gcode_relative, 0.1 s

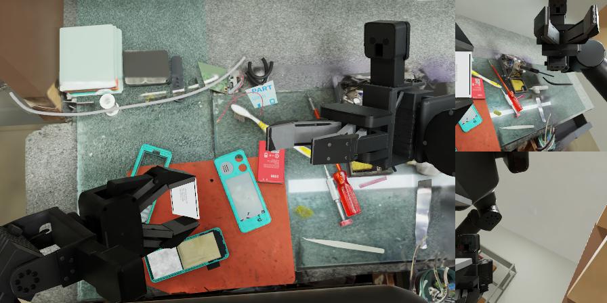R 298 -74 310, -25 79 57, 41 62 -67, 58. L 259 53 211, 32 -80 -51, -85 -1 -52, 52. Camera 157 6 898, 23 -1 -97, -6 -100 0

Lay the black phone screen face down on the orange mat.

T1 G91 G1 X-0.1 Y-0.9 Z-0.2 A0.0 B0.0 C0.0 S60.2
T2 G91 G1 X1.7 Y0.5 Z-16.9 A3.0 B2.6 C-0.5 S45.6
